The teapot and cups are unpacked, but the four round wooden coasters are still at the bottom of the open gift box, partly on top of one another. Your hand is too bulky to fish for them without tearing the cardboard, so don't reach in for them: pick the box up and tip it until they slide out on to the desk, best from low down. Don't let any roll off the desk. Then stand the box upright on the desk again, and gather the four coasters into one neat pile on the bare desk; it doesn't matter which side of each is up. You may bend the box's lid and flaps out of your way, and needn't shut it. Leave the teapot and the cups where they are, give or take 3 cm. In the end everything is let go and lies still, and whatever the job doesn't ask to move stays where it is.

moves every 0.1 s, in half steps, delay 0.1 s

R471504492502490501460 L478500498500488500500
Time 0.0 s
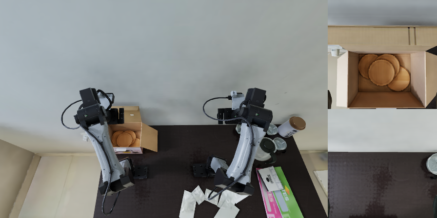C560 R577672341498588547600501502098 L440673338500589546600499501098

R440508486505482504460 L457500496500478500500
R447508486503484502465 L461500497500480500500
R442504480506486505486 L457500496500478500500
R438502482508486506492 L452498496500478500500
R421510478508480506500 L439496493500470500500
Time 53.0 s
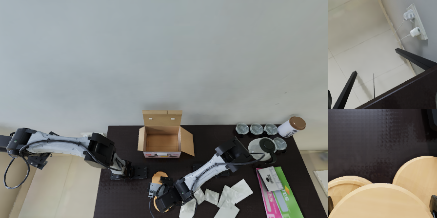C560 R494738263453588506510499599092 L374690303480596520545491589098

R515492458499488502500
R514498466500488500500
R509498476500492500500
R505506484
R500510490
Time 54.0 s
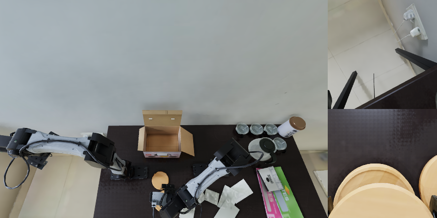C560 R497740255452588502503499600092 L374690303480596520545491589098

R502510494
R502510494
R502510494
R502506494
R504504495
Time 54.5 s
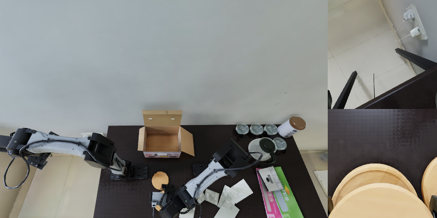C560 R496742255452588502503499600092 L374690303480596520545491589098

R504502495
R504502495
R504502495
R504502495
R504502495
R504502495
R504502495
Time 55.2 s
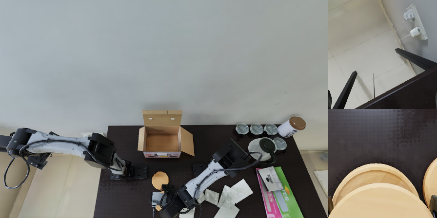C560 R497742255452588502503499600092 L374690303480596520545491589098

hold
hold
hold
hold
R486500504
R472502506
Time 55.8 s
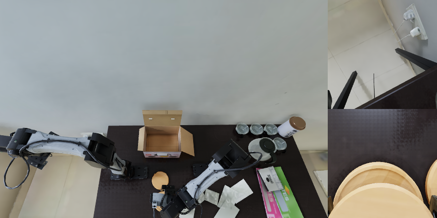C560 R497742254452588501502499600092 L374690303480596520545491589098

R464506507
R459506503
R464500494496498505500
R477506494
R485508496
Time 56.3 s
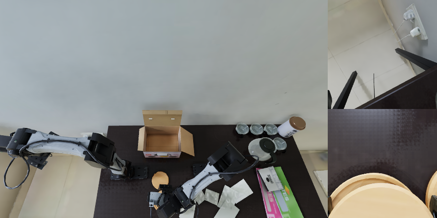C560 R493745255451587503504499600092 L374690303480596520545491589098

R491512498
R496510502501496496514
R501510506502496494507
R502510507502496494505
R504510508503496492500
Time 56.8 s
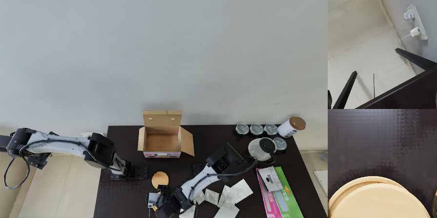C560 R491745254449586501504501600097 L374690303480596520545491589098

R504508508503496492500
R504508508503496492500
R499500507503496492500
R494492508503496492500
R491474508503496492500
R489456507502496494500
R494448511499502489500
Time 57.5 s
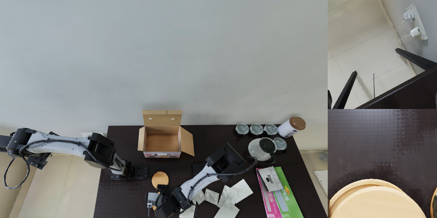C560 R490744255449586502504500600097 L374690303480596520545491589098

R500442516496508486500
R506442528492518481500
R511446534489528476500
R517456546485536470500
R522462553483540466500
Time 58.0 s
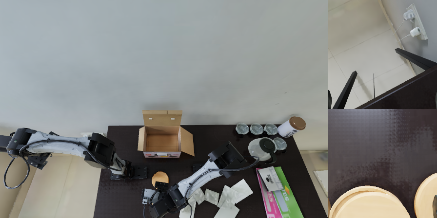C560 R488737258455589506514501599097 L374690303480596520545491589098

R527470560483540466500
R530474562483540464500
R531480560483540464500
R531482558482540465500
R533492552481540462500
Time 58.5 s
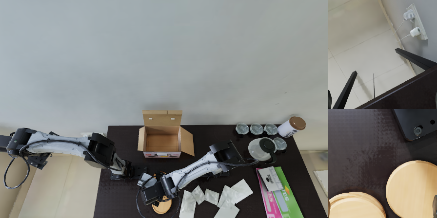C560 R487733270470595508540505592097 L374690303480596520545491589098

R534500547483540461500
R534504537481540459500
R533504529480540461500
R532502518480536464500
R532500508483534466500
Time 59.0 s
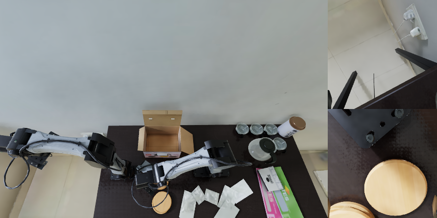C560 R488734280487599506563503578097 L374690303480596520545491589098

R531504499485524473500
R529506495489514479500
R528504497490508484500
R524508499491506485500
R526512500493506487500
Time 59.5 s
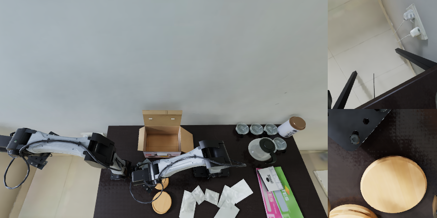C560 R489736281495600503570502571097 L374690303480596520545491589098

R524514501493504487500
R523516500493504487500
R518514499493504489500
R517512498493504489500
R517508498492504491500
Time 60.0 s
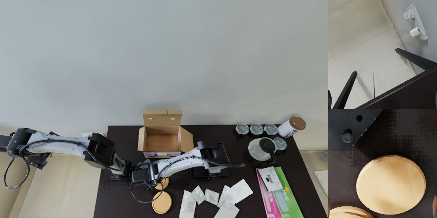C560 R490738281497600503571500571097 L374690303480596520545491589098

R517506498492504491500
R517504498492504491500
R517504498492504491500
R516504500493504492500
R516504500493504492500
R517502498493504492500
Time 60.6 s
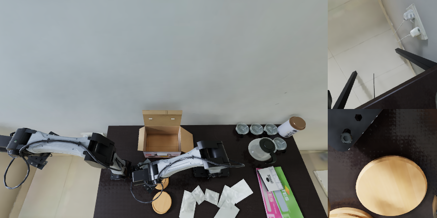C560 R490739281497600503571500571097 L374690303480596520545491589098

R516502500492504491500
R516502500492504491500
R516502500495504491500
R517502498495502491500
R517502498493502492500
R517502498493502492500
R517502498495502491500
R516500500495502491500
R514500498493502492500
R516500500493502492500
R516500500493502492500
R514500498493502492500
R516500500495502491500
R516500500495502491500
R516500500493502492500
R515500497493502492500
R514500498493502492500
R516500500495502491500
R522510507493502492500
R529520515493502492500
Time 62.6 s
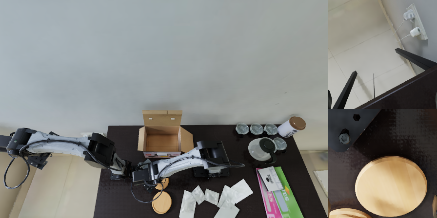C560 R490739281497600503571500570097 L374690303480596520545491589098

R529534515493502492500
R521536512492502494500
R510532503492498497500
R506530499492498497500
R507528498494498495500
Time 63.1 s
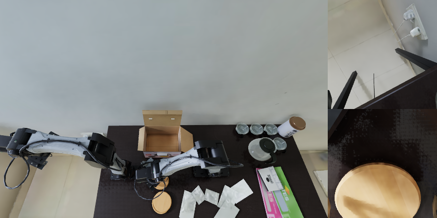C560 R493745283499600503573499568097 L374690303480596520545491589098

R508524499492498494500
R510520497492498494500
R511518499492498494500
R514518498492498494500
R515516497493498492500
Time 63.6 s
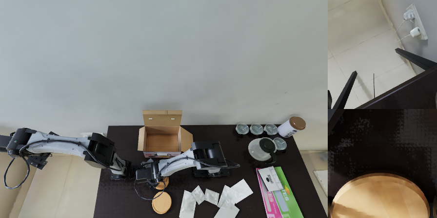C560 R493749283498600503573500569097 L374690303480596520545491589098

R517518498493498492500
R520522498493498492500
R522526497495498491500
R522530497495498491500
R525534497495498491500
R527538495495498491500
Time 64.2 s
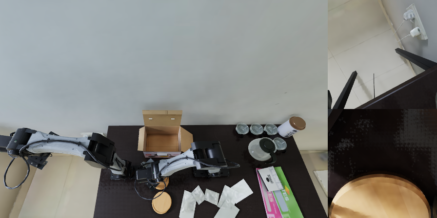C560 R493750283497600502573500568097 L374690303480596520545491589098

R527538495495498491500
R522534497493498492500
R522534497495498491495
R522534497495498491495
R521534496495498491490
R524536496493498489490
R525536497493498489490
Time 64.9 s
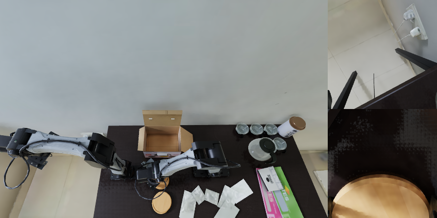C560 R493750284497600503573500568091 L374690303480596520545491589098

R525536497493498489495
R525536497493498489495
R519512495493498489495
R515490494493498489505
R518470494493498489500
R515450494492498491500
R515436494492498491500
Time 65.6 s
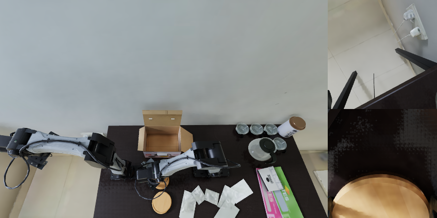C560 R493749284497600503573500568091 L374690303480596520545491589098

R515426494492498491500
R520420478493490492500
R521418463493482492500
R524430437493474489500
R525440417493468489500
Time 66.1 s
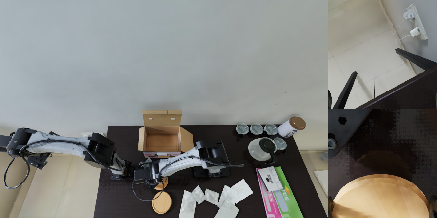C560 R491741281497600503571500571091 L374690303480596520545491589098

R526452416493468489500
R527466417494468488500
R527478424496472486500
R526488431497474485500
R524494450497480485500
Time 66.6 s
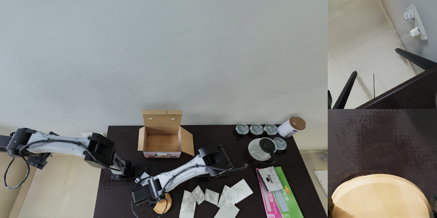C560 R490735264494600501555502584091 L374690303480596520545491589098

R524498463500478484500
R522500469498474486500
R521498476498476486500
R521504486497482488500
R518506494497490488500
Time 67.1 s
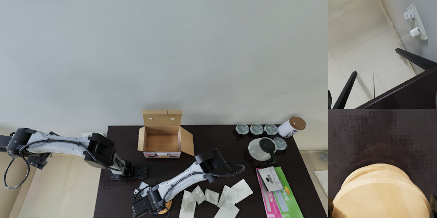C560 R491737257496600502544500590091 L374690303480596520545491589098

R517504495496492489500
R517510495496494489500
R515512494496494489500
R517516495496494489500
R518518496496494489500
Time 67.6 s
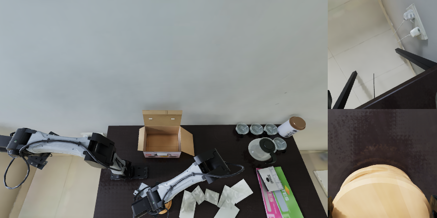C560 R491738257497600502543500590091 L374690303480596520545491589098

R518514496496494489500
R518512496495496491500
R517508495496496492500
R518506496496496489500
R517502495496496489500
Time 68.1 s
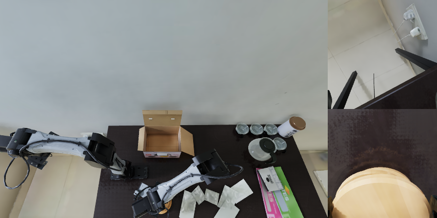C560 R491740257497600502543500590091 L374690303480596520545491589098

R517502495496496489500
R517502495495496491500
R517500495496496492500
R517500495496496492500
R518500496496496489500
R518500496496496489500
R518500496496496489500
R518500496496496489500
R518500496496496489500
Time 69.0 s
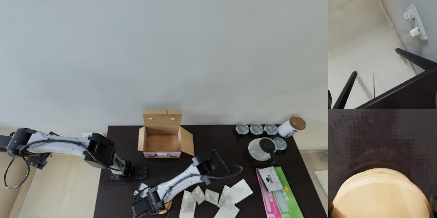C560 R491740257497600502543500590091 L374690303480596520545491589098

R517500498497496490500
R514500501499496492500
R513498503501498493500
R512498504502498494500
R512498504
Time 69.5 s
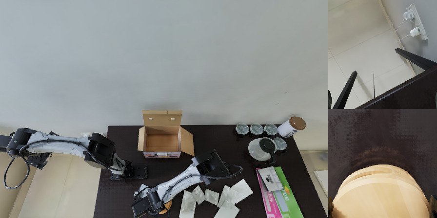C560 R492741256499600499541501591091 L374690303480596520545491589098

R511498506
R512498504
R511498506
R511498506
R512498504
R511498506
R511498506
R512498504
R520504503
R529510502
R529516502
R519516502
R504510498
R500508497
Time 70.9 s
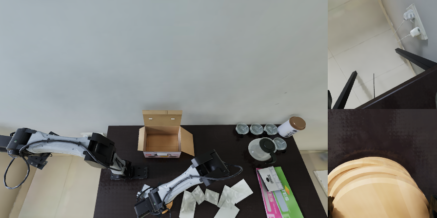C560 R496743256502600501539498592091 L374690303480596520545491589098

R500508497498502503514
R500506497499502502508
R500504497499502502506
hold
hold
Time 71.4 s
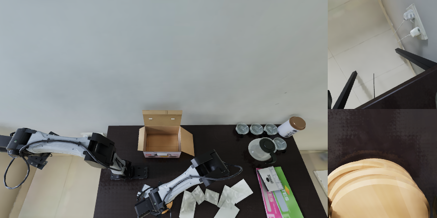C560 R496744256502600501539499592097 L374690303480596520545491589098

hold
R494492501
R490484503
R489466504
R486448504
R493434499498506499500
R504426498500510497500
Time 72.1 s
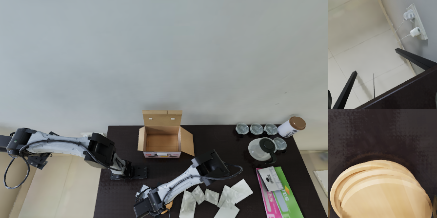C560 R493741255500600500539500592097 L374690303480596520545491589098

R508432496501524496500
R508436493500538497500
R504442488501548498500
R502450481501552498500
R500460477501550498500
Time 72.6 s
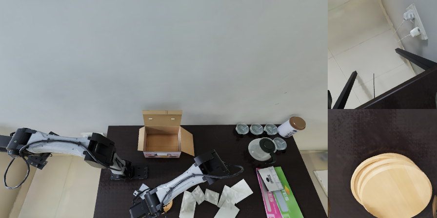C560 R492733253500600500553500585097 L374690303480596520545491589098

R498474480501546496500
R500488487502540494500
R503494492503530492500
R505494494503526492500
R502492491504522495500
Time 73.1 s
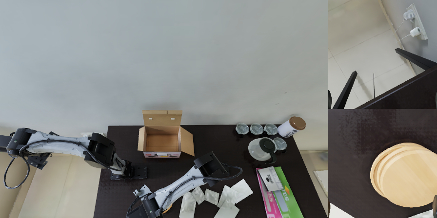C560 R490730249499600499571502571097 L374690303480596520545491589098

R499492489504522495500
R499494489504522495500
R502494494504516495500
R504492501504512495500
R506490505504508495500
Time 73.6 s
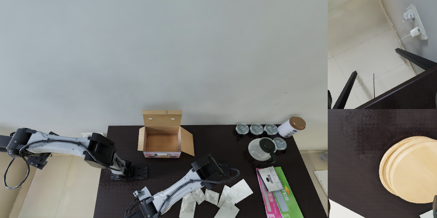C560 R489731246499600499577502563097 L374690303480596520545491589098

R506490505504506495500
R508492506504504495500
R508492506504504495500
R508492506504504495500
R508492506504504495500
R508492506504504495500
R508492506504502495500
R508492506504502495500
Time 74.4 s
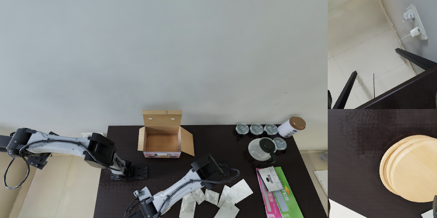C560 R489731246499600499579501562097 L374690303480596520545491589098

R506494505
R505494504
R505494504
R505494504
R505494504
R505494504
R505494504
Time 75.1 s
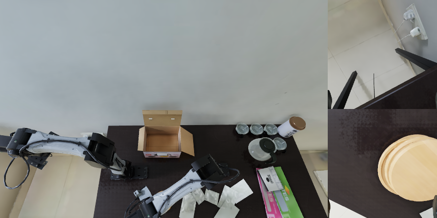C560 R489731246500600499579501562097 L374690303480596520545491589098

R503494502
R503498502
hold
hold
hold
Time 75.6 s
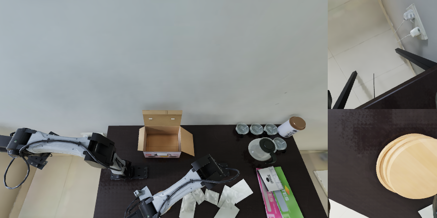C560 R489730246501600500579499561097 L374690303480596520545491589098

hold
R495500496502500497495
R486502492505500494495
R477506484509500489490
R475510480512500484490
R481522485517500478490
R491530493521500476490
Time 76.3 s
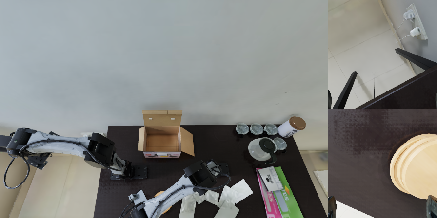C560 R484731242506600503579494561084 L374690303480596520545491589098

R505532504521500476490
R513528513520500478490
R515532517517500485490
R512536517512500492490
R510530516508500496490
